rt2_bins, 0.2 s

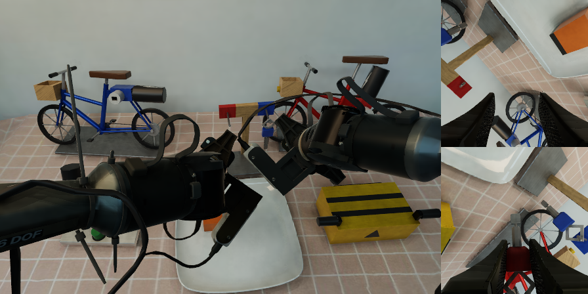R 387 -128 141, 63 -5 -77, 60 66 45, 23. L 343 47 151, 72 -1 -70, -55 60 -57, 47. Camera 15 16 541, 70 1 -72, 0 -100 -2

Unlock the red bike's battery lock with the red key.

0 128 126 128 129 128 124 255 129 126 128 130 129 125 137
